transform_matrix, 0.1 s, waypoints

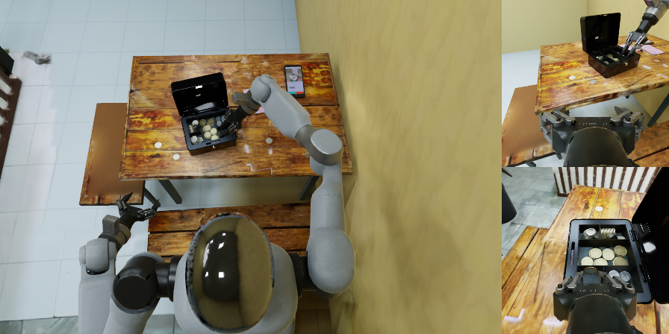R 597 63 52, -15 58 -80, 97 25 0, 31. L 309 339 110, 79 -22 -57, -28 -96 -2, 102. Camera -41 -23 1238, 37 -2 -93, -3 -100 1
right matrix: -0.197 0.969 -0.146 0.597 0.775 0.245 0.583 0.063 0.601 0.002 -0.799 0.052; gripper: 0.031
left matrix: 0.540 -0.280 0.794 0.309 -0.173 -0.960 -0.221 0.339 0.824 -0.018 -0.567 0.110; gripper: 0.102

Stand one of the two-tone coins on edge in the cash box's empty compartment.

right matrix: -0.184 0.973 -0.141 0.597 0.778 0.232 0.584 0.064 0.601 -0.002 -0.799 0.052; gripper: 0.043
